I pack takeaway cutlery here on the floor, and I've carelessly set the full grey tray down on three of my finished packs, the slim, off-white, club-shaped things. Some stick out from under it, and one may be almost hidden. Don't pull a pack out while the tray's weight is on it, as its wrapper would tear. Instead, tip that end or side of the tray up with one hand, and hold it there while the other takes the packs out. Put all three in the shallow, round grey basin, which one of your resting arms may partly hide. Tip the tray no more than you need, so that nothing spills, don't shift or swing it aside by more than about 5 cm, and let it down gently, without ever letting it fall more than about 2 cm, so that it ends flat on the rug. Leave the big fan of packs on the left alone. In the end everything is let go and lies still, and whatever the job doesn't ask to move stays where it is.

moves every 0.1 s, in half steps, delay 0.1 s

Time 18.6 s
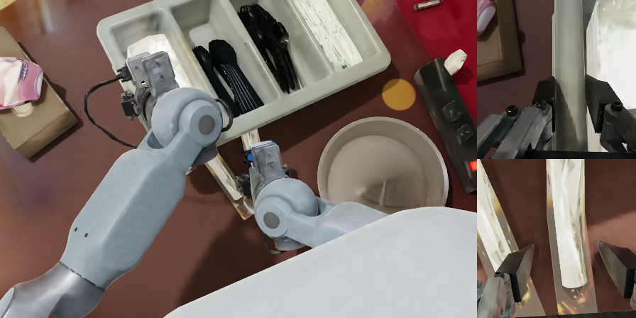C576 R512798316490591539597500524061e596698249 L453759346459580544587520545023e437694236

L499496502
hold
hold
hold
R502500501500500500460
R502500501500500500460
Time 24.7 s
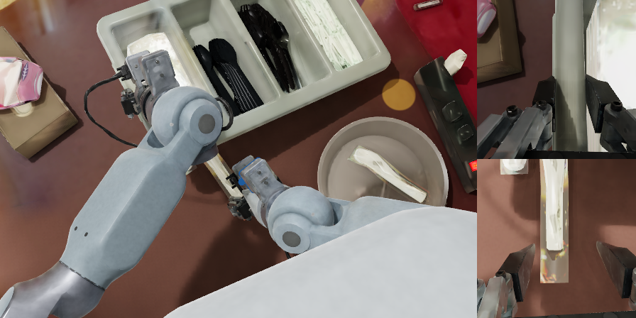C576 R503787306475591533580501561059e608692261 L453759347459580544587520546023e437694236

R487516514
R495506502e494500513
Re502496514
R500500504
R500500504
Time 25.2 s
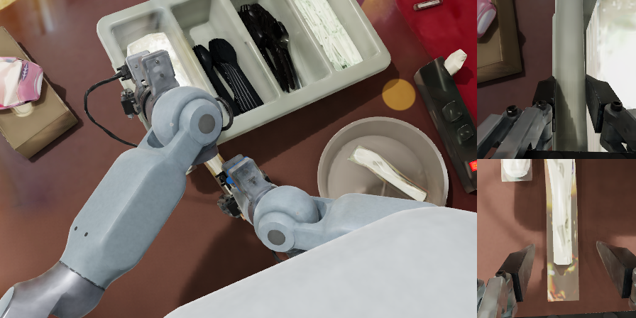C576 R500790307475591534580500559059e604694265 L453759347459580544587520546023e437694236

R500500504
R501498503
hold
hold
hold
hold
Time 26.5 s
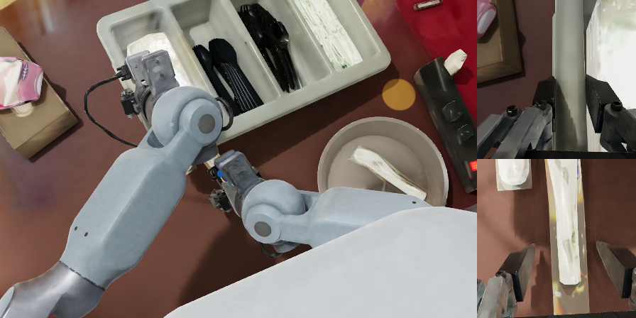C576 R496796311476591533582501557059e598696268 L453759347459580544587520546023e437694236

R498512505
R498506499
hold
hold
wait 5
R500500500500502500460
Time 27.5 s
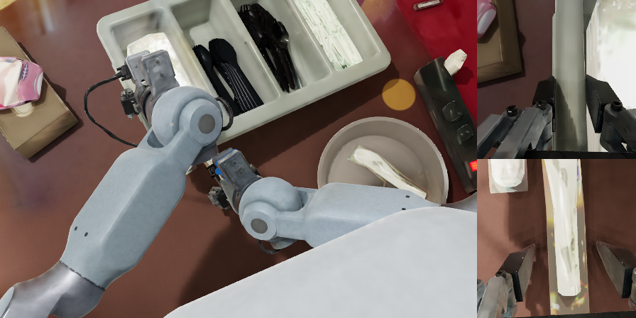C576 R496798312477591533582500557059e596696271 L453759347459580544587520546023e437694236

R500500500500502500460
R500500500500500500460
R503502499500500500469
R503502499500500500477
R503500499501500498477
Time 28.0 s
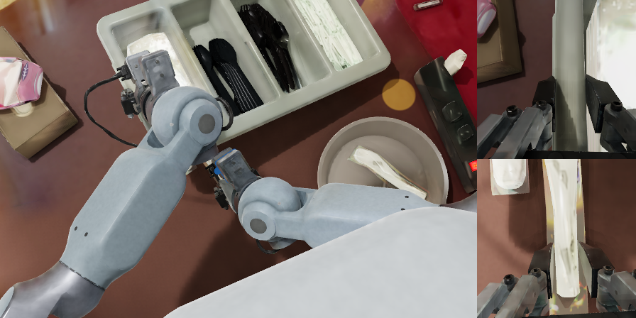C576 R495798312476591534582500557024e597696271 L453759347459580544587520546023e437694236

R503500499501500498477
R515492487
R527482473498496499490
R558468462498492499490
R579456460499490502490
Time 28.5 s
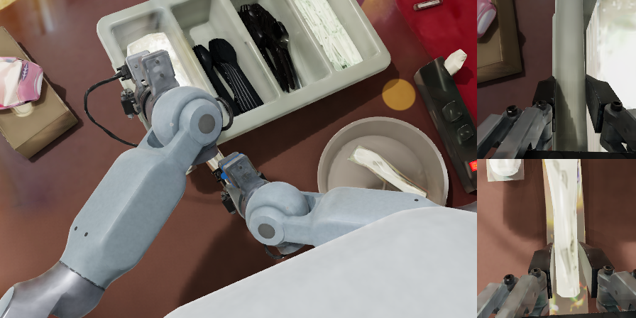C576 R500796309477592533581499558024e602693270 L453759347459580544587520546023e437694236

R598450460499490502490e608426519
R603444464499488502490e609412526
R606440472502486501490
R606440472502486501490
R611448472501488503490
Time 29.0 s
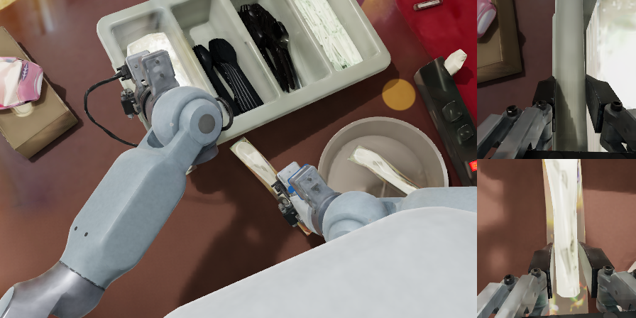C576 R527784302474591531575499566024e627673274 L453759347459580544587520546023e437694236

R615456476503490503490
R622474477503490503490
R623488478503490503490
R627508484502488501490
R628524486499488497490
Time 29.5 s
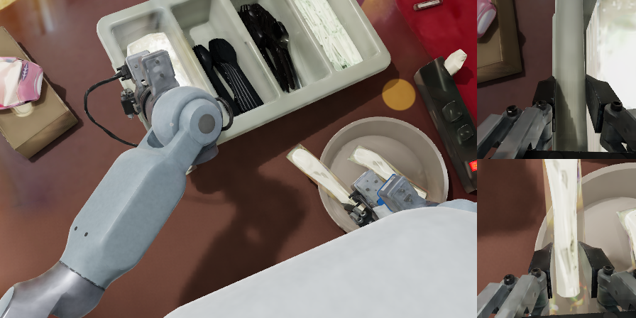C576 R555776297466589531569501572024e643645278 L453759347459580544587520546023e437694236

R612544494495486491490
R592556499492484488490
R558560508494486489490
R535560515494488489490
R510546511497492492490
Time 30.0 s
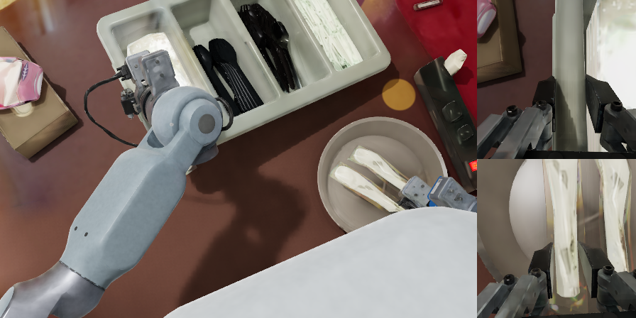C576 R577788295470593521559501581024e644638280 L453759347459580544587520546023e437694236

R505532513500496496490e496530483
R499518506e499518487
R500506504
hold
hold
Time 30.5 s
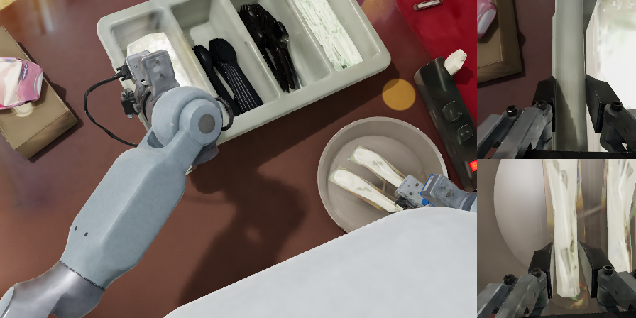C576 R579794296472594519556500583024e644643278 L453759347459580544587520546023e437694236

hold
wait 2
R497498501500500500537
R497498501500500500537
R488482503501502503532
R478466506505504504514
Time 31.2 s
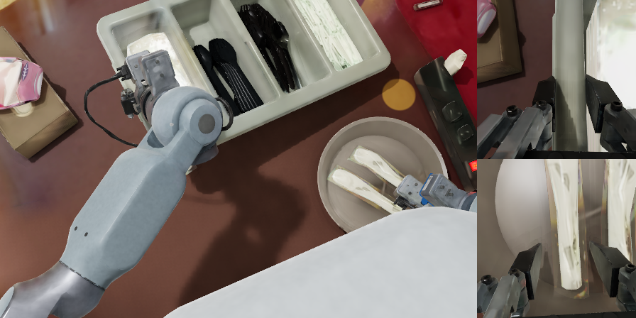C576 R578793297471594520557500582052e644643278 L453759347459580544587520546023e437694236

R441448511507508510500
R412440512508512512500
R384444517511514516500
R372454514510514517500
R363468514510514517500
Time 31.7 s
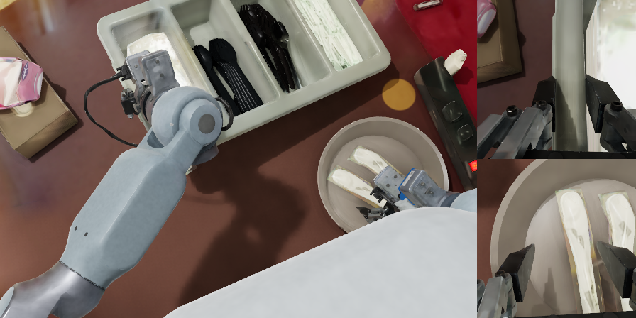C576 R560782301466589530565499576060e643645277 L453759347459580544587520546023e437694236

R364476521512514516500
R361488518513514515500
R364496517513516515500e442614442
R365502513513516515500e430616436
R373508510512516512500
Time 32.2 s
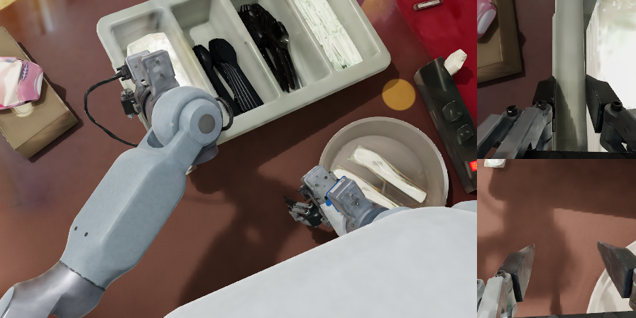C576 R525777305460580545574500567060e632669268 L453759347459580544587520546023e437694236

R373512510513514510500
R371512515513514510500
R376526518513516510500
R382538525515516511500e376576459
R407550527512512507500e388558471
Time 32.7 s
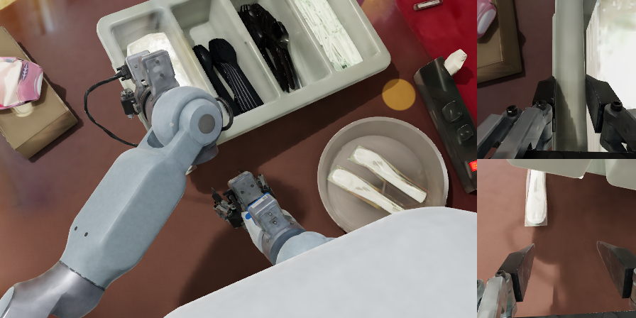C576 R492780309459569560582501557060e608692257 L453759347459580544587520546023e437694236

R432554531509512504500
R461544533508508501500
R472534525504506500500
R492522514
R496506505
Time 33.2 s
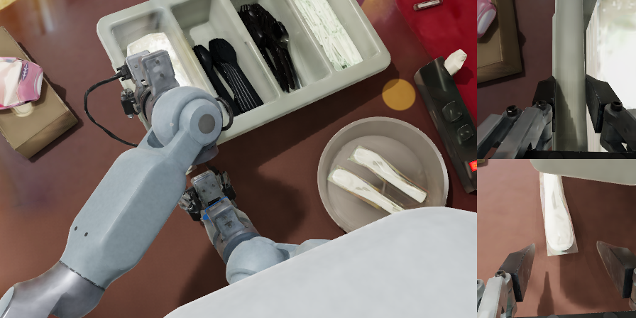C576 R478789315461563567586500550060e589701254 L453759347459580544587520546023e437694236

R503502503
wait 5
R487514510502492501500
R474526519504482502500
R473534532504484502500
R475538537503488499500
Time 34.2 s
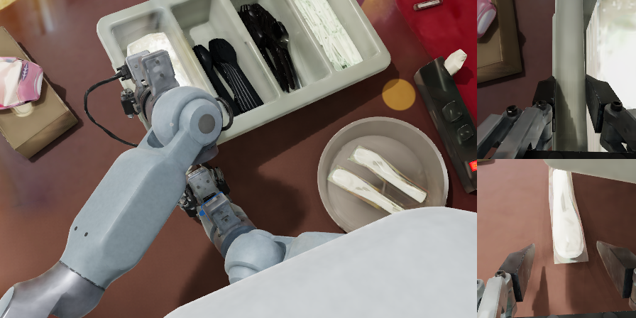C576 R474793318456562565583500556060e586701257 L453759347459580544587520546023e437694236

R480530531501494498500
R486520522
R495512511
R498504504e499498513
Re501498512
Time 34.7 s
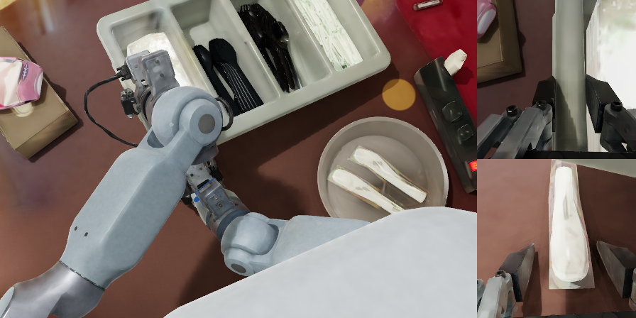C576 R471798324454561564581500559060e581702261 L453759347459580544587520546023e437694236

hold
hold
hold
hold
R501502498500500500460
R501502498500500500460
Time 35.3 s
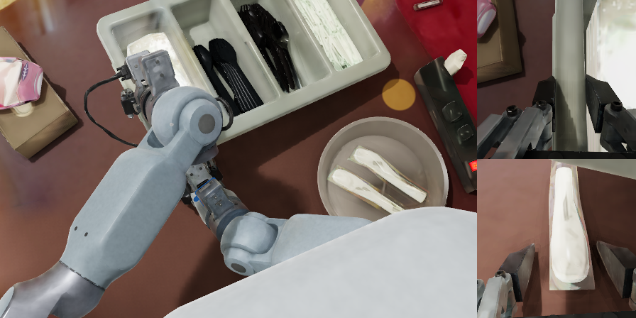C576 R471798324453561564581500559055e581702263 L453759347459580544587520546023e437694236

R501502498500500500460
R501502498500500500468
R503502499500500500468
R500500500498500499468
R515492487498498499490
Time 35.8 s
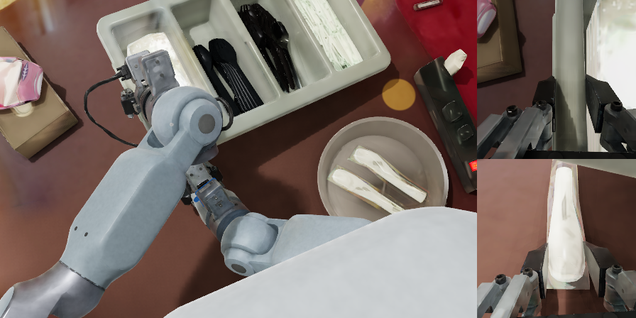C576 R471798324453561564581500559033e582702263 L453759347459580544587520546023e437694236

R531484474498496499490
R563474460496490498490 Le482486516
R584462454495486498490 Le476482520
R605460459492486494490 L498498504
R609458461490484493490
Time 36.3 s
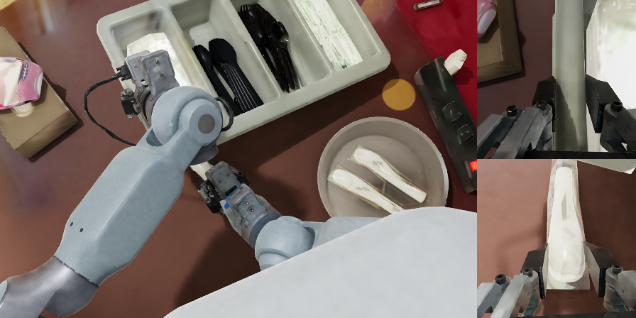C576 R486793317451565558576499565033e599696263 L453759347458580544587520546023e434692238

R614458465490484493490
R617460468492484494490 Le479482519
R614460465493486495490 Le475480522
R616462464495488496490e591408501
R615464463498490499490e582404497 L495516496501500498490
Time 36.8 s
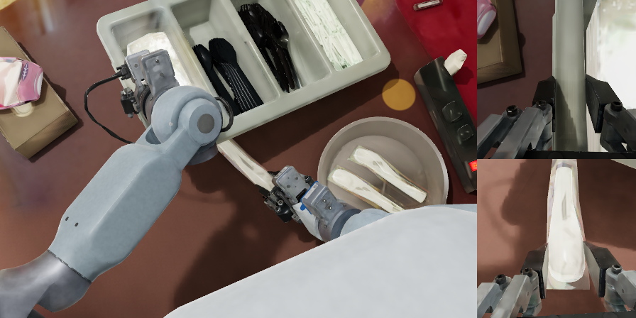C576 R516785309449572547567499574033e627675268 L453758347459580544587520546023e432690239

R620464465499492502490 L490530493502500495490
R622466471502494505490 L486552487505498489490
R624468476504494506490 L484562486506498487490
R628476478505494504490 L485566485504500486490
R633482482505494504490 L487564485504500486490
